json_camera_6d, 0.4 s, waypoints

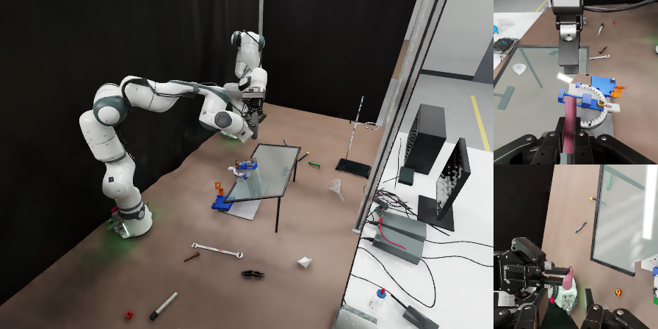R 9 -183 1450, 30 -2 96, -7 100 4, 45. L 34 -201 1529, -14 97 -21, -95 -7 29, 13. Camera 1122, 0 -80 -60
{"right": {"position": [0.009, -0.183, 1.450], "rotation": [0.953, 0.073, -0.294, -0.065, 0.997, 0.036], "gripper": 0.045}, "left": {"position": [0.034, -0.201, 1.529], "rotation": [-0.269, -0.240, -0.933, -0.953, -0.071, 0.293], "gripper": 0.013}}

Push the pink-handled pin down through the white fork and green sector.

{"right": {"position": [0.018, -0.184, 1.479], "rotation": [0.951, 0.087, -0.298, -0.086, 0.996, 0.015], "gripper": 0.044}, "left": {"position": [0.034, -0.201, 1.529], "rotation": [-0.269, -0.242, -0.932, -0.953, -0.071, 0.293], "gripper": 0.000}}
